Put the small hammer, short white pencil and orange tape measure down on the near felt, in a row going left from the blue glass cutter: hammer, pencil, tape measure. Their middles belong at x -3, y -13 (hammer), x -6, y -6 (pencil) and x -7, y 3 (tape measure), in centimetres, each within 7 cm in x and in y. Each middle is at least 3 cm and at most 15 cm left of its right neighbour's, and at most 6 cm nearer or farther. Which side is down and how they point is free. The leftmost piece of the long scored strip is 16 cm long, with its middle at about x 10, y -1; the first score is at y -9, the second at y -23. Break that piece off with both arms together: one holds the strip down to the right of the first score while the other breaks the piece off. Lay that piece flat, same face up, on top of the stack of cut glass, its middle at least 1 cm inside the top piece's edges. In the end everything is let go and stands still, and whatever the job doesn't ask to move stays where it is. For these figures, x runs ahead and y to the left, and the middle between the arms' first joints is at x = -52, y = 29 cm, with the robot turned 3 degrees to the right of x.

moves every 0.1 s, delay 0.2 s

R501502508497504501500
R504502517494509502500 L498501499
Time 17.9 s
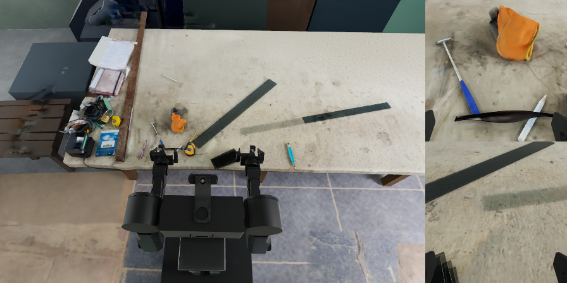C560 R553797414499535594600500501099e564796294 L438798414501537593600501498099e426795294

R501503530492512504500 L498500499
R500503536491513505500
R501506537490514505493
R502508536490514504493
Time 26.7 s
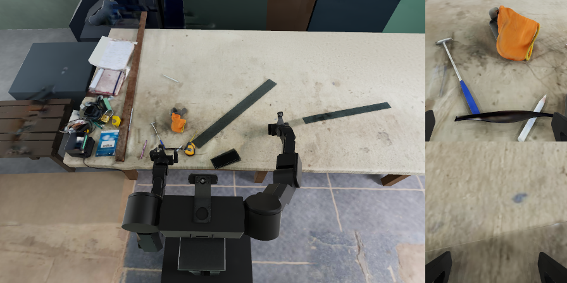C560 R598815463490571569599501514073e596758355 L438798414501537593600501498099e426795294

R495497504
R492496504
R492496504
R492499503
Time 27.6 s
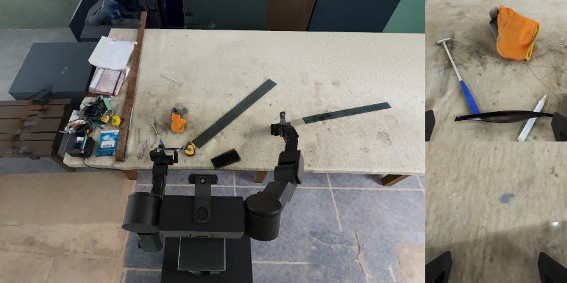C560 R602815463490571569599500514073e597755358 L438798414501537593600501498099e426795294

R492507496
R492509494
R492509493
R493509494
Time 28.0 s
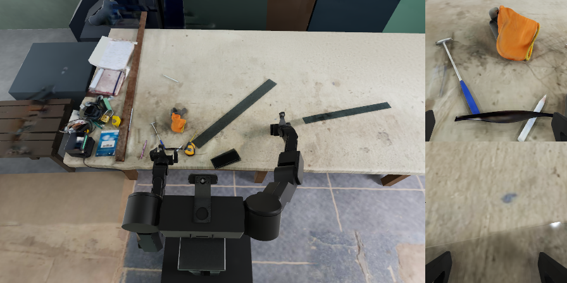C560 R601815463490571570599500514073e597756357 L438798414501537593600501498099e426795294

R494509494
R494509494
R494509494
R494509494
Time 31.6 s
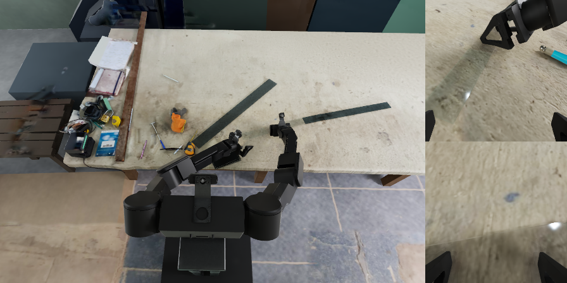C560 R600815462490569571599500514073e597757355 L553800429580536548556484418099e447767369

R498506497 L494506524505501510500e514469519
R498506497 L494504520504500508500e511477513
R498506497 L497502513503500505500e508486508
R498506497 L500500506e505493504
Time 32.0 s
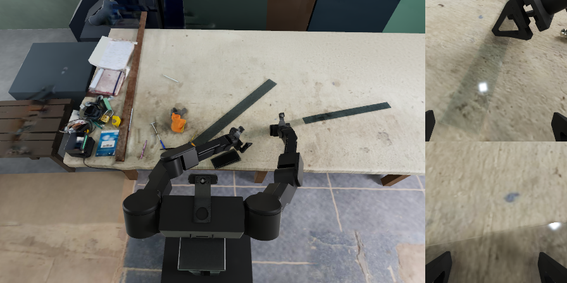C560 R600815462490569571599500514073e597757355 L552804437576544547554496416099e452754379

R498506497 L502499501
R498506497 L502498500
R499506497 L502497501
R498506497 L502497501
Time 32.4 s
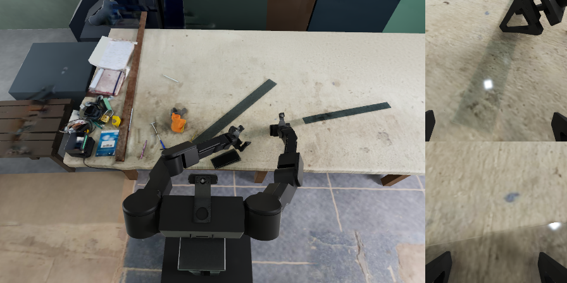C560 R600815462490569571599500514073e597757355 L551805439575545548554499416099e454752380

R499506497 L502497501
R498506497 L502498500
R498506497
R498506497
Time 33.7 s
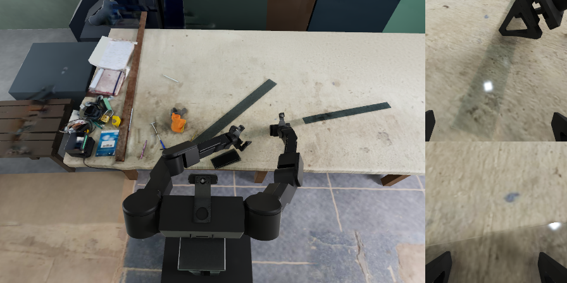C560 R600815462490569571599500514073e597757355 L552805440576544548554500416099e455751380

R499510493 L499517503
R499510493 L499520503498499502500
R499510493 L500514500
R499510494 L498513500
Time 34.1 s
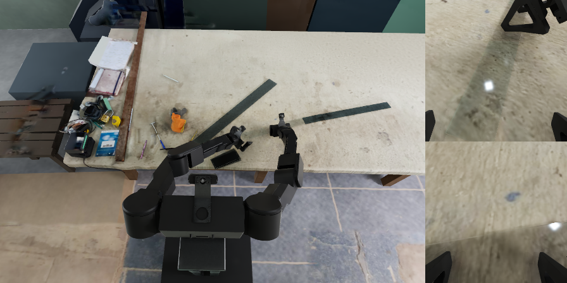C560 R600815462490569572599500514073e597758355 L554809441575545548554500416099e461751379

R499510494 L498513499
R500510494 L498515499
R499510494 L499513498
R499510494 L499513497
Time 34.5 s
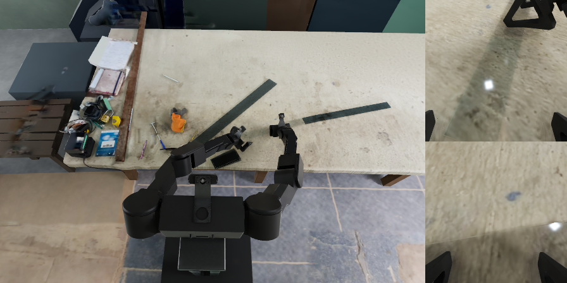C560 R600815462490569572599500514073e597758354 L554811442575545548554500416099e465750379

R499510494 L499514496
R499510495 L498514496
R500510494 L498513495
R500510494 L498511494
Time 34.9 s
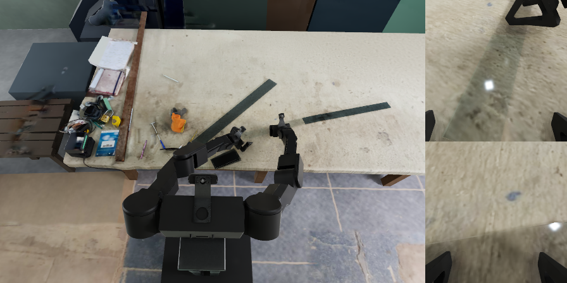C560 R600815462490569572599500514073e597758354 L555813443575545549554500416099e468750378

R500510494 L498510494
R500510494 L500510493
R500510495 L499510493
R499510495 L499508494
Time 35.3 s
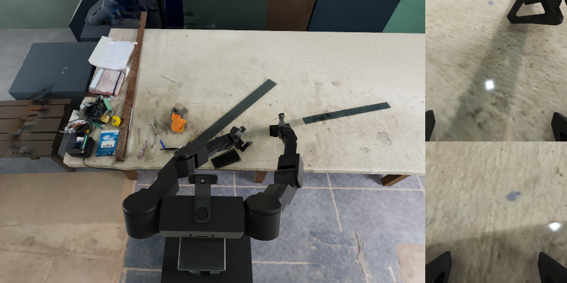C560 R600815462490569572599500514073e597758354 L554814443575545549554500416099e469750378

R500510494 L500503497
R500510494 L500503498
R500510495 L498504499
R499510494 L500502498
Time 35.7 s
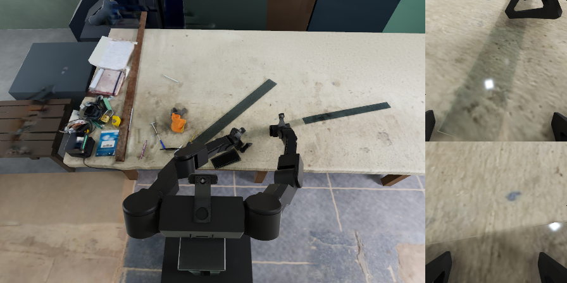C560 R600815462490569572599500514073e597758354 L554815443575545549554500416099e469751378

R500510494 L500502498
R500510495 L500502498
R499510495 L499503499
R500510494 L499502499
R500510494 L500502498
R500510495 L500502498
R499510495 L500502498
R500510494 L499502499499500501480
R500510494 L499502499499500501480
R500510495 L500502498500501500471
R500510495 L499499498500501500483e497500501
R500510495 L499500499500500500476
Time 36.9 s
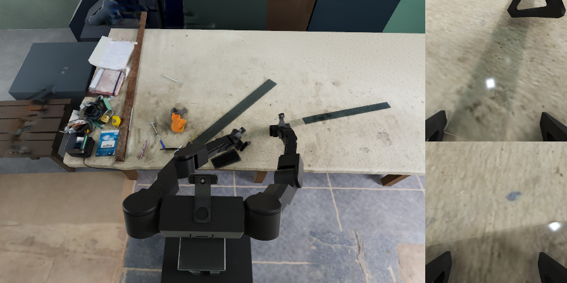C560 R600815462490569572599500514073e598758354 L554815443574546549555500417075e469751378

R500510495 L500500499500501501485
R500511495 L500500500500501500483
R500510495 L500499500500501500489
R500511495 L501499499500501500489
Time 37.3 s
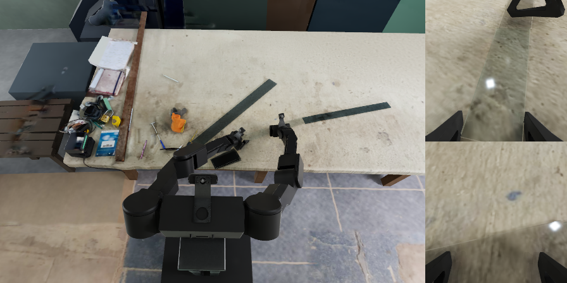C560 R600815462490569572599500515073e598758354 L553815443574546549555500416051e468751378

R500510495 L501498499500501500490
R500510495
R500510495 L501496500
R500510495 L500494500
R500511495 L500491500
R500510495 L500488501
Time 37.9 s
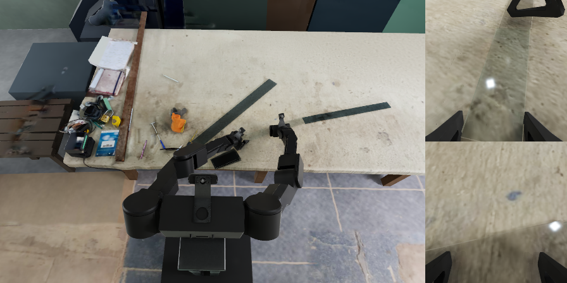C560 R600815462490569572599500515073e598758354 L553815442574546549555500416051e467751378

R500511495 L500486503
R500510495 L501483504
R500511495 L502481505
R500510495 L504478506
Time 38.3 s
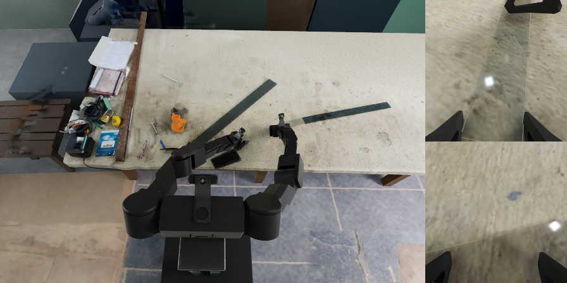C560 R600815462489569572599500515073e598758354 L553815441573549547554500416050e465751378

R500511495 L503474508502500498490
R500510495 L502471510503499498490
R500510495 L501474510503499497490
R500510495 L501476512503500497490
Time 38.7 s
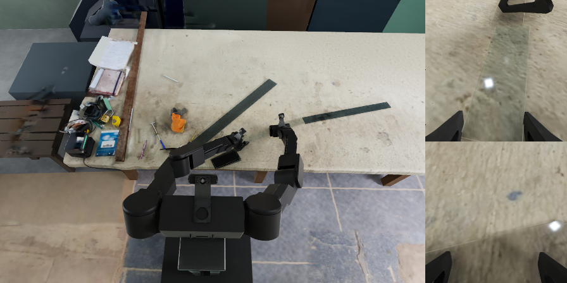C560 R600815462489569572599500515073e598758354 L553814439573550546554499416050e463751379

R500510495 L500479514503499497490
R500510495 L499479516503498498490
R500510495 L499480516503498498490
R500510495 L499479515503498497490
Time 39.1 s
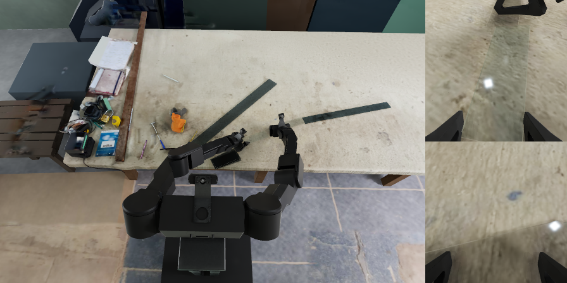C560 R600815462489569572599500515073e598758354 L554813438574550545553499415050e461751379

R500510495 L499482513503499498490
R500510495 L499490507
R500510495 L500497502
R500510495
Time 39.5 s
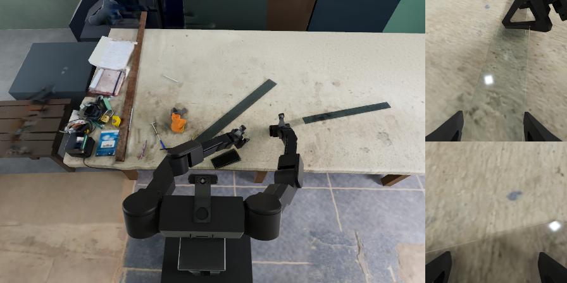C560 R600815462489569572599500515073e598758354 L553808441574548547554500416050e461750380

R500510495
R500510495
R500510495
R500510495 L493497495
R500510495 L486495490
R500510495 L482495486
R500510495 L482497483
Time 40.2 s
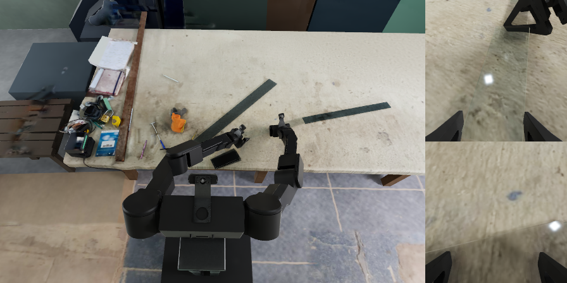C560 R600815462489569572599500515073e598758354 L552807441574547548554501416050e458750380

R500506498 L487498476499501499490
R501502500 L488501471
R501498503 L486502469499501499490
R502494505 L483502471
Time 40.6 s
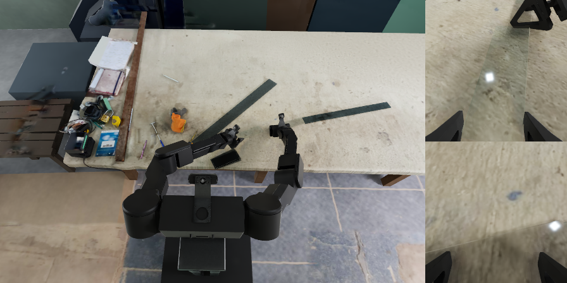C560 R600815462489569572599500515073e598758354 L544803438573547550556501417050e445751381

R502490508 L483502470499500500490
R502485510 L484503471
R502478511 L485503468
R502472511 L484503469499501499490
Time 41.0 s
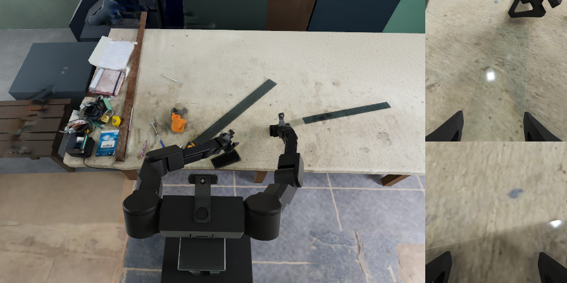C560 R600815461489571569599500515073e598758355 L536803430572547551558501418050e434754378

R502472508504506499491 L482504470499500500490
R501474506506511498491 L483506469
R497478502507513498487 L484505469498501500490
R495479501507515498493 L483505469
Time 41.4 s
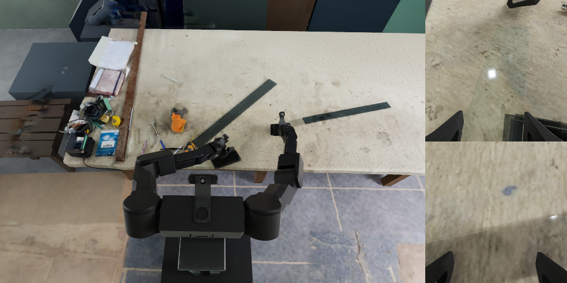C560 R601814460495574567600499509067e597759353 L528801422571546552559501419050e424757374

R489476504508514498488 L483506468499500501490
R485476505508514498492 L482507468
R489478504508515498488 L484507466
R491479502508515499493 L483507468498501500490
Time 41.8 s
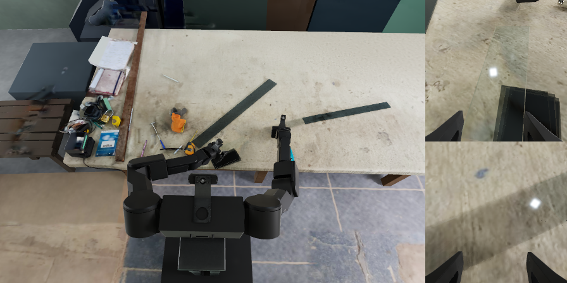C560 R603814455514573566599494485051e595768346 L520800415570546554561501420050e415758370

R492481501507516499488 L483507472
R493482501507516498492 L486509472
R492484501507516498488 L488510475499500501490
R493486500506516498492 L490511477
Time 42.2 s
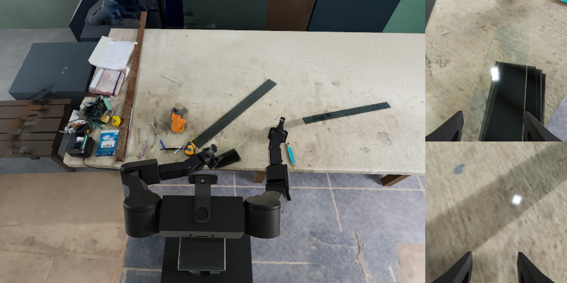C560 R603814451534570563592491461035e588774344 L513800407570546554561500421050e407759365

R494493501506514499490 L493512478
R494498503505512499495 L494512481
R497497504503508500500 L496511486
R498495506502503501500 L498513489
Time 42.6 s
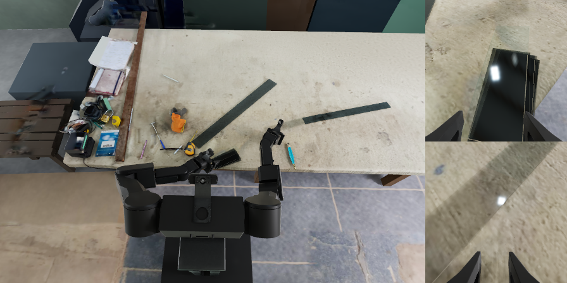C560 R602814448549566557581490442022e581777345 L509802402570546555562501421050e403760362

R502488509503501500500 L500514491
R502487509503501500500 L500517492
R502488509503502500500 L500519492
R503490509503502500500 L500519492
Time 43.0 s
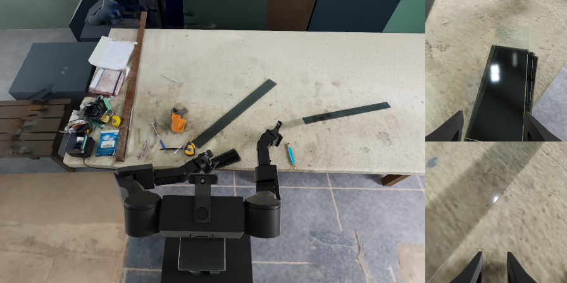C560 R601816447551566555579489439020e578778346 L508802401570545555562500421050e402760361

R501498506 L500519493
R500499505 L500516493
R499501504 L500516493
R500504504 L501516492
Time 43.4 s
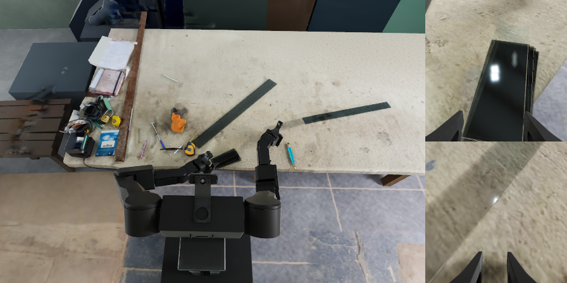C560 R602816447552565555578490438020e578778346 L507805401570545555562500421050e402761360

R500505503 L501517492
R499505502 L502514492
R499504501 L503511492
R499504501 L503510491
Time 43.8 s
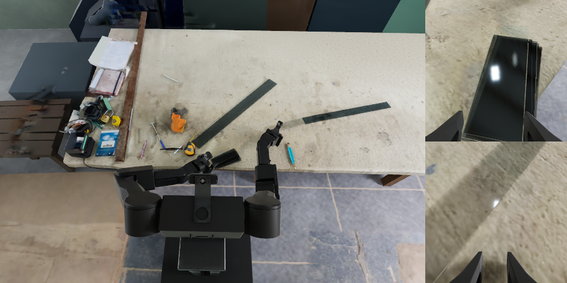C560 R602816448553564556578490438020e577778346 L507807401570546555562500421050e402761360

R499504501 L504510491
R499504501 L504510491
R499504501 L503508493
R499504501 L502503497
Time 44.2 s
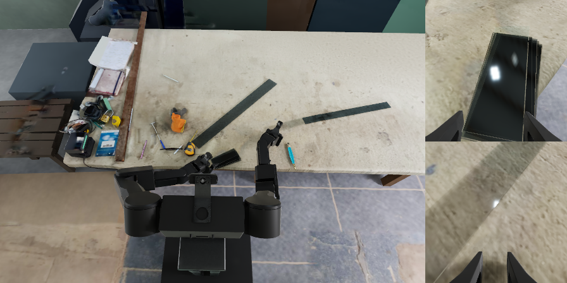C560 R602816448553563556578490438020e577778346 L507808400570546555562500421050e402762360

R499504501
R499504501
R499504501
R499504501
R499504501
R499504501
R496504504 L500500500500500500525
R494504506 L500500500500500500525
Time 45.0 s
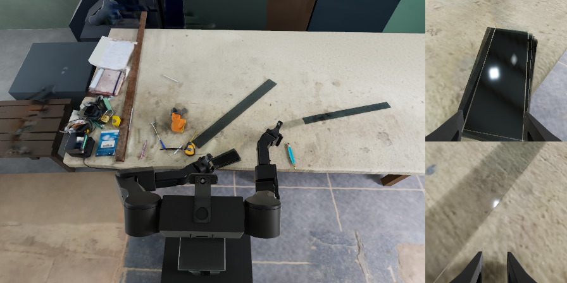C560 R602816448553563556578490438020e577778347 L508809399570547554561500421050e403762359

R491503508 L500501500500500500519
R500500500500500500500 L500500500
R500500500
R500497501
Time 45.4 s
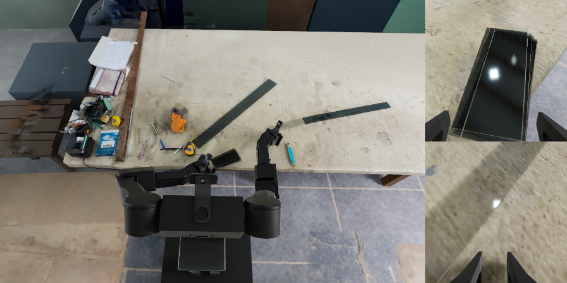C560 R602816449553564556577490437020e577778347 L508809399570547554561500421073e403762359

R500497501
R501482501 L498494501
R501467500 L496487502499499501500
R503464502503499498500 L495485503
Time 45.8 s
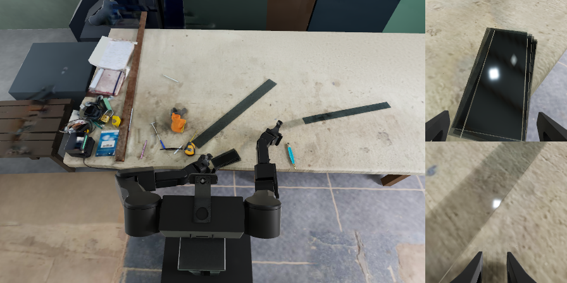C560 R601816448553565555577490437020e577778347 L508809399570547554561500421074e403762359

R510457496505495497500 L496481504
R514459486503492499500 L492480509501498500500
R518457480504491499500 L489478511
R519461477504490500500 L481475515499496501506
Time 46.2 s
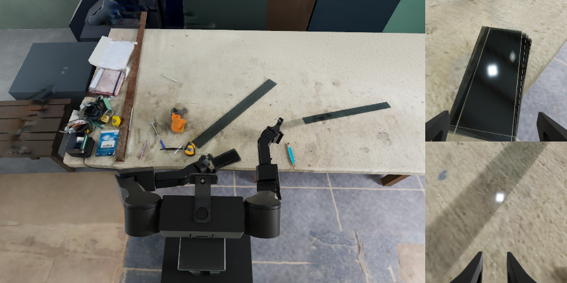C560 R601808446548568555580491440020e581778344 L508808397569550553561499421074e402762360

R516465474505488501500 L471475519497494503506
R521470469504489500500 L464473525498493504500
R517476479503494499500 L476478519499495502500
R514474481503493499500 L477482517499495502505
